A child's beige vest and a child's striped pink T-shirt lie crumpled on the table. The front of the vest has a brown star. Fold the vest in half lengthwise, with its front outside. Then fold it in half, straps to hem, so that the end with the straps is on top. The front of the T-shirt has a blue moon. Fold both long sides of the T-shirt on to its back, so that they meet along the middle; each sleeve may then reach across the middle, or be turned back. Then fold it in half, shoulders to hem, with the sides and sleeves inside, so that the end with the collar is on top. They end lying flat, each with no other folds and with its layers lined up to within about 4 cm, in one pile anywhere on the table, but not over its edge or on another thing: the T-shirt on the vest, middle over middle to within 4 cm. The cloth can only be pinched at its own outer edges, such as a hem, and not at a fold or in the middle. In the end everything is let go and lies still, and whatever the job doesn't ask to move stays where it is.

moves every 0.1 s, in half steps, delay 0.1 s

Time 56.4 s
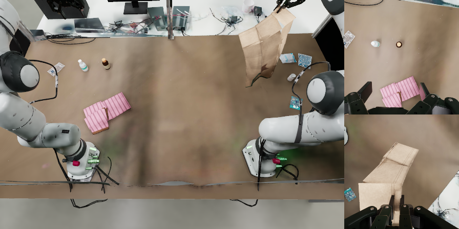C564 R614629441491599513439484578012e625606323 L375652460503600506599497513088e365609339

R537472531504516503490
R539472531504518503490
R545472534502520502490
R556470540504526503490
R537470531504516503490
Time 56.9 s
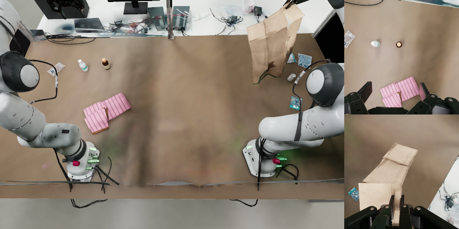C564 R625629447493599515453484587012e626606328 L375652460503600506599497513088e365609339

R541470534504518503490
R544470536502520502490
R550468539504524503490
R537470531504516503490
R532470528502514502490
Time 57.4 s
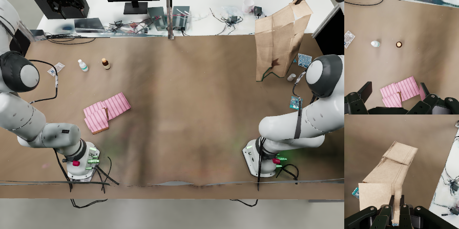C564 R638630455496599516470484594012e629607336 L375652460503600506599497513088e365609339

R524470523502510502490
R519468520502510502490
R516468513502508502490
R511470508502506502490
R506470503
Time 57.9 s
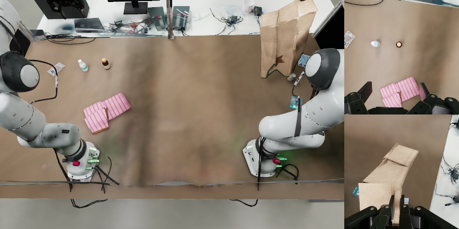C564 R645630461498599517480483596012e631608342 L375652460503600506599497513088e365609339

R502470500502500502490
R500470498500500502490
R500470498500502502490
R498470498
R495472495
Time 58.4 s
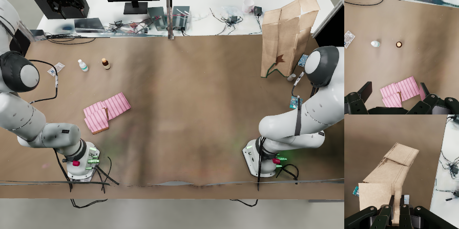C564 R649629463499598517485483597012e632609345 L375652460503600506599497513088e365609339

R490472490
R486472487
R484472485
R482472485
R482472485
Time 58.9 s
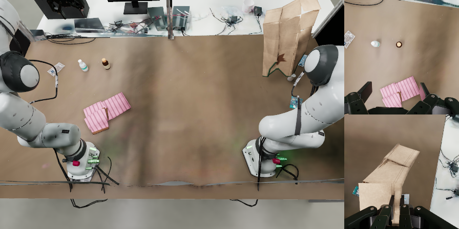C564 R650629464499599517486483597012e633610346 L375652460503600506599497513088e365609339

R484474487
R487482494
R490492498
R496500501
R497506504
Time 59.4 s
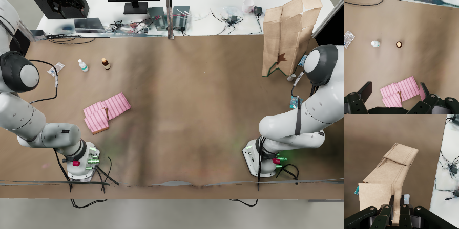C564 R648625462499599517484483597012e632610346 L375652460503600506599497513088e365609339

R500506502
hold
hold
R496498499
R496498499
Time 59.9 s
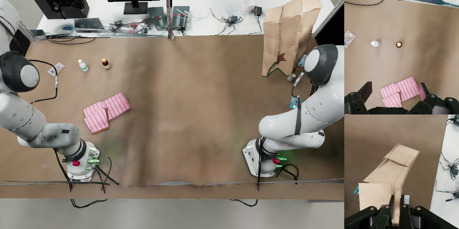C564 R648626462498599517483483597012e633610347 L375652460503600506599497513088e365609339

R498498500
hold
hold
hold
hold
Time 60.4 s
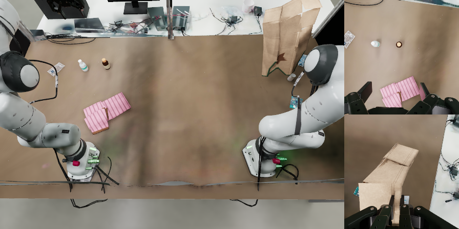C564 R648626462497599517483483597012e633610347 L375652460503600506599497513088e365609339

hold
hold
hold
hold
hold
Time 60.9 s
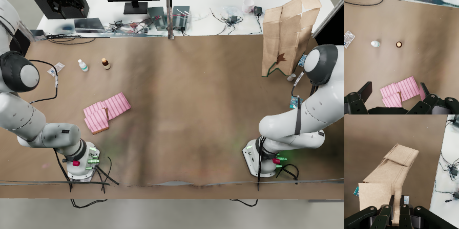C564 R648626462497599517483483597012e633610347 L375652460503600506599497513088e365609339

hold
hold
hold
hold
hold
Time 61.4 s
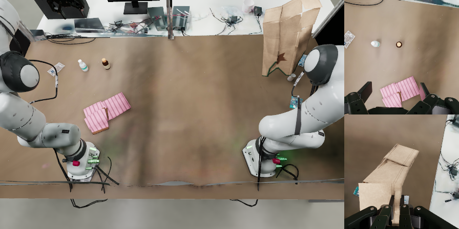C564 R648626462497598517483483597012e633610347 L375652460503600506599497513088e365609339

hold
hold
hold
hold
hold
hold
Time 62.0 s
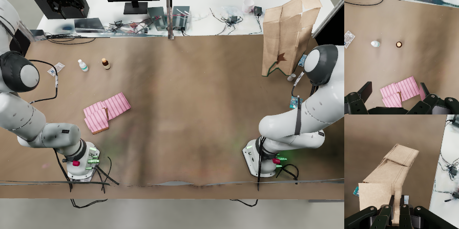C564 R648626462497598517483483597012e633610346 L375652460503600506599497513088e365609339

hold
hold
hold
hold
hold
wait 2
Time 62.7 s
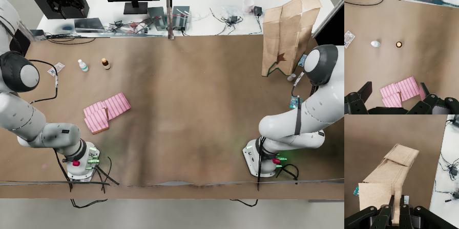C564 R648626462497598517483483597012e633610346 L375652460503600506599497513088e365609339

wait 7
R490500521513498504490
R483500540527496507490
R479502549537492511490
R478506545541490511490
R477506541541490511490
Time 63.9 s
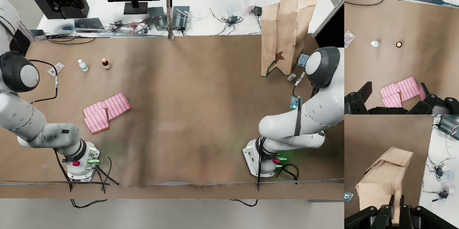C564 R645625470493595531482468593012e632609342 L375652460503600506599497513088e365609339

R477508539541490511490
R475508538541490511490
R475508540541488511490
R472508542543488512490
R472506546543488512490
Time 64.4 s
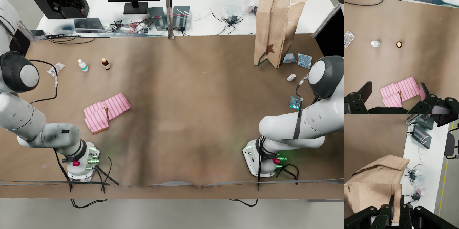C564 R642625481482581556481441579012e629606331 L375652460503600506599497513088e365609339

R469506547543488512490
R465504549541488509490
R465502547539490509490
R464498542535490508490
R467496537529490507490
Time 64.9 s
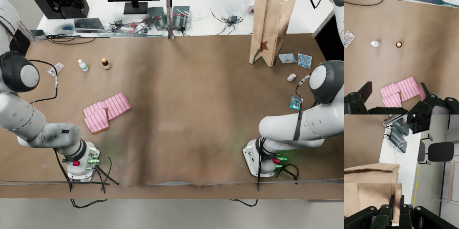C564 R638627492473558577483419556012e628606327 L375652460503600506599497513088e365609339

R471492523520492504490
R474490522516492503490
R471486523514492502490
R471486525516492503490
R470490529516492503490
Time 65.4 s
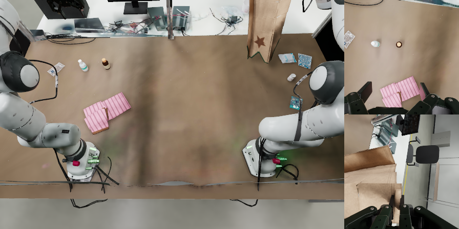C564 R637627494469548582485412546012e629606327 L375652460503600506599497513088e365609339

R470492531516492503490
R472494534516492503490
R474492532512492500490
R477494528506492499490
R479492529504494499490
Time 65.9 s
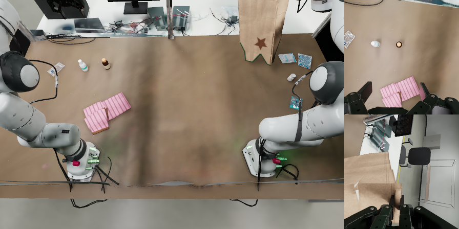C564 R635627496467541585486409539012e629606328 L375652460503600506599497513088e365609339

R479492529502494500490
R477492528502494500490
R477492528502494500490
R481490527504494499490
R488490522
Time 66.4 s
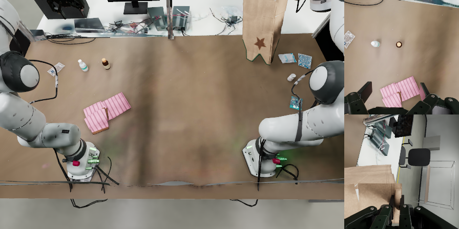C564 R633627497466541585485409538012e629606328 L375652460503600506599497513088e365609339

R497494516
R501496508
hold
R499498496
R499498494
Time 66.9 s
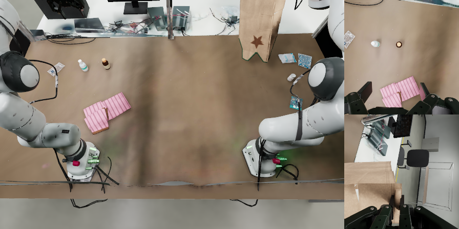C564 R633626500465540585484408537012e629606332 L375652460503600506599497513088e365609339

R499500492
R499500492
R497500491
R497500491
R497500491
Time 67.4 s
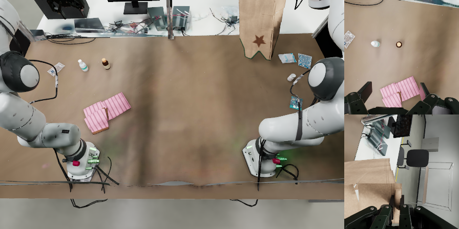C564 R633626500465540585484408537012e629606332 L375652460503600506599497513088e365609339

R497500491
R497500491
R497500491
R497500491
R499500494
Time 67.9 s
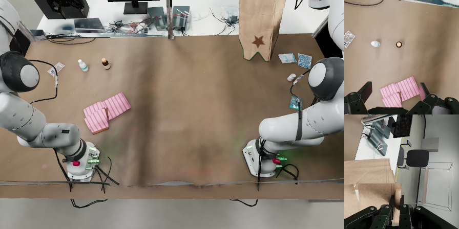C564 R633626500465540585484408537012e629606331 L375652460503600506599497513088e365609339

R499502494
R501504496
R501504496
hold
hold
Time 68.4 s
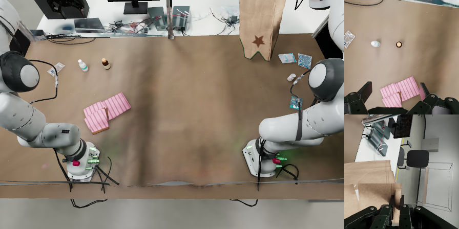C564 R632626499465540585484408537012e629606331 L375652460503600506599497513088e365609339

hold
hold
hold
hold
hold
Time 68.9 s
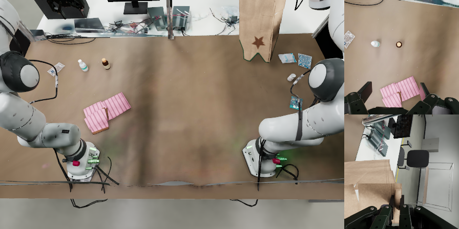C564 R632626499465540585484408537012e629606330 L375652460503600506599497513088e365609339

hold
hold
hold
hold
hold
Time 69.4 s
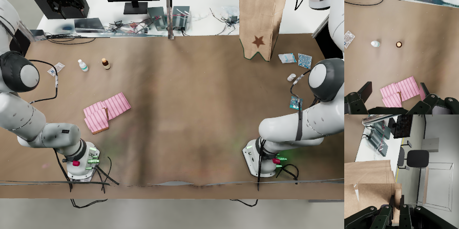C564 R632626499465540585484408537012e629606330 L375652460503600506599497513088e365609339

hold
hold
hold
hold
hold
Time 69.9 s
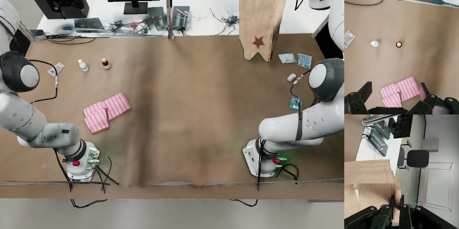C564 R633626499465540585484408537012e629606330 L375652460503600506599497513088e365609339

hold
hold
hold
hold
hold
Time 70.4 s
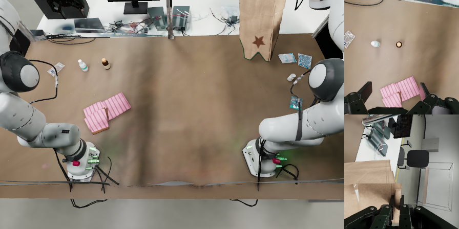C564 R633626499465540585484408537012e629606330 L375652460503600506599497513088e365609339

hold
hold
hold
hold
hold
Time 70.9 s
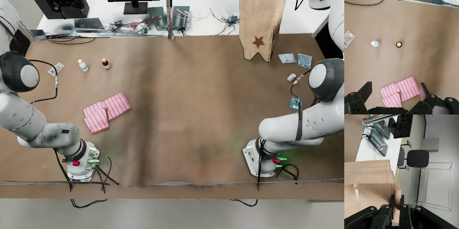C564 R633626499465540585484408537012e629606330 L375652460503600506599497513088e365609339

hold
hold
hold
hold
hold
hold
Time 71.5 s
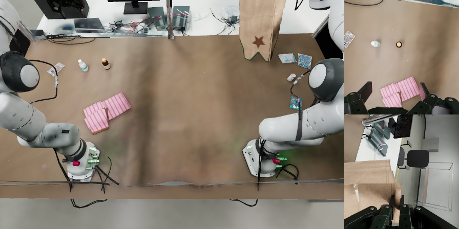C564 R633626499465540585484408537012e629606330 L375652460503600506599497513088e365609339

R476508486
R452518471
R440524461
R430532449
R427534440
R434532439
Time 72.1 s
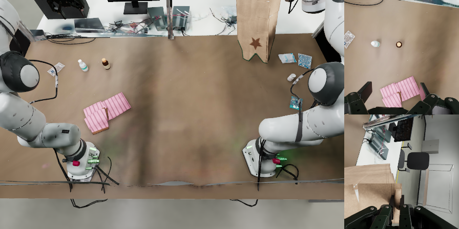C564 R624629496464540584484408537012e627606327 L375652460503600506599497513088e365609339

R434534437
R434536435
R436534440e510502443
R434536437e514502446
R430536437
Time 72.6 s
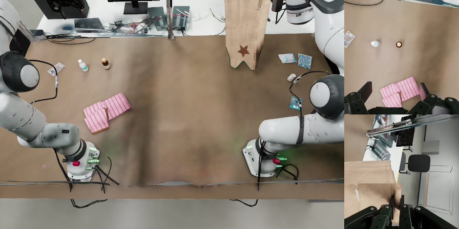C564 R610634487464540584484408537012e626606318 L375652460503600506599497513088e365609339

R432536437
R434536437
R434538437497504504490
R432538437e523504461
R432540437496502501490e526504466
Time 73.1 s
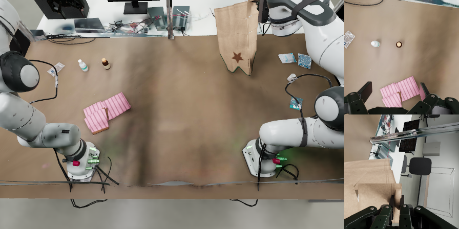C564 R596641478464541584482409537012e627606312 L375652460503600506599497513088e365609339

R430544437496500501490
R434546437494498501490
R458532452
R460534452496498499490
R454536451496496497490e527504485
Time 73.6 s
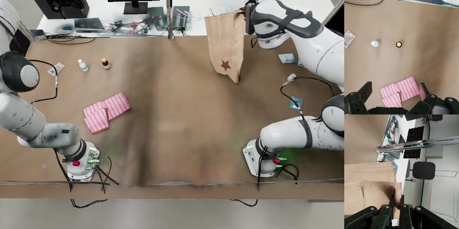C564 R583650469462544582481410539012e629606309 L375652460503600506599497513088e365609339

R443544445494496497490e530502489
R453534453
R455540453494494499490
R455544453494490497490
R452550451494488497490
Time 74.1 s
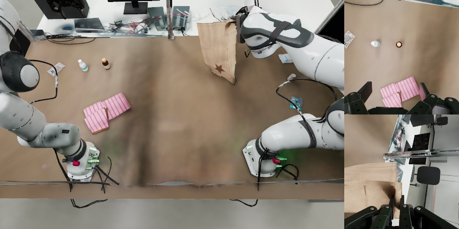C564 R573658462460547578478412542012e631606309 L375652460503600506599497513088e365609339

R465538459496492497490
R465544459495488495490
R463550459495486493490e536502515
R455560455493482493490e541502523
R464550465495484495490
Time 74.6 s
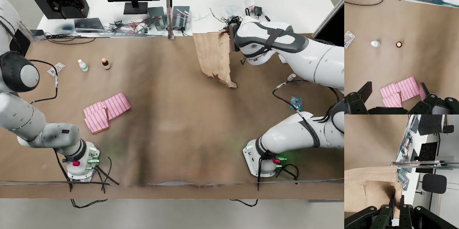C564 R565668455455552573472415544012e634606311 L375652460503600506599497513088e365609339

R462552465495486495490
R459556466495484491490
R454566463494480489490
R464554473496484489490e518500534
R460560475494482489490e515500541
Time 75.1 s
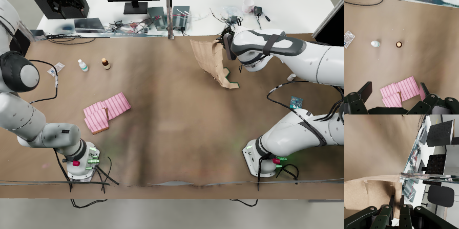C564 R558678448449557565465418545012e639607315 L375652460503600506599497513088e365609339

R456568476492480486490
R448578470490478486490
R455564478492484488490
R455568478493480484490
R455574478491478482490e481498547
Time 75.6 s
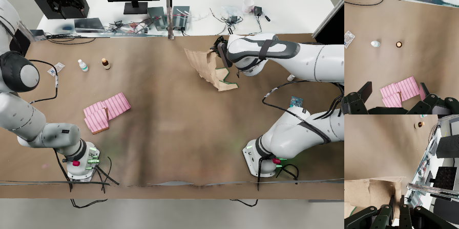C564 R550690441445564555455423545012e640607321 L375652460503600506599497513088e365609339

R452582473491474480490e478500553
R463566481493480484490
R459570479491480484490
R456574476489478480490
R454578475490474478490
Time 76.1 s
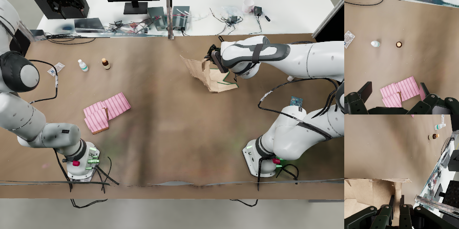C564 R544701436444571544444429543012e638606327 L375652460503600506599497513088e365609339

R451584479490472474490e435500543
R450588483491470472490e423502545
R453582488492472474490
R453582488493472472490
R454584486495470471490
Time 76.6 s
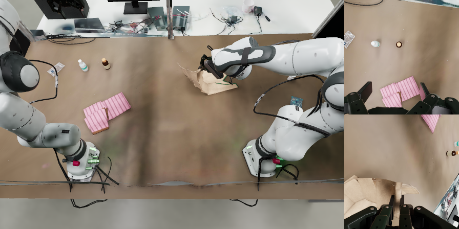C564 R537715429447580528430440538012e629606332 L375652460503600506599497513088e365609339

R457580488495472471490
R457584488495470469490
R458588486495466469490
R463578491499470471490
R463582489499468469490
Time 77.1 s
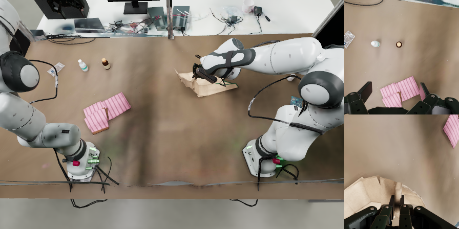C564 R529730423455589513415454527012e614608336 L375652460503600506599497513088e365609339

R460586485500464467490
R468572488501468472490
R465578490501466470490
R466582488502464468490
R473568491503470472490e433534525
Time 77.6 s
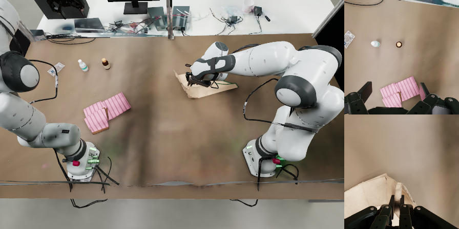C564 R523742417467594503406467510012e600613338 L375652460503600506599497513088e365609339

R469574490503468472490e432538529
R470580487501466470490
R477570492501472474490
R472574489503472474490
R464580483505468474490e438548530
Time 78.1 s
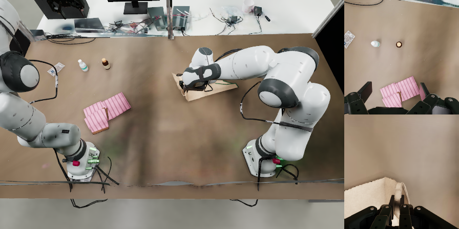C564 R517752413478598499403478493012e590618341 L375652460503600506599497513088e365609339

R466576484507470475490e448544531
R465576482507474475490
R464574485507478473490
R467564490507482475490
R471556491506484477490e452544518
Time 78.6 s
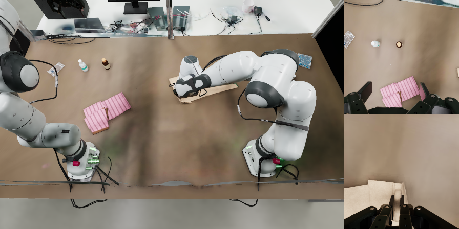C564 R511763407490600498404490475012e582624344 L375652460503600506599497513088e365609339

R482542499507490481490e467532516
R491528503506496487490
R501516508504500491520
R504510511503500492520
R505508509503500492520
